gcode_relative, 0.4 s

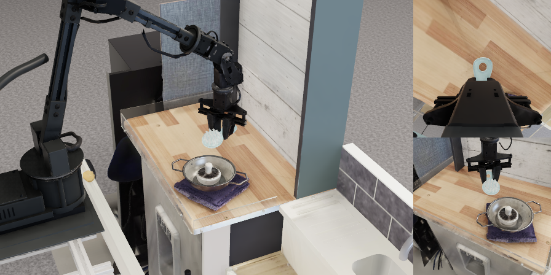R 329 27 66, 1 0 -100, 58 -81 0, 19. Camera -119 -914 716, 34 77 -54, 91 -40 0

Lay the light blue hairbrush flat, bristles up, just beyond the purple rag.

G91 G1 X27.9 Y-44.2 Z6.0 A-0.5 B-1.4 C28.1 S0.0
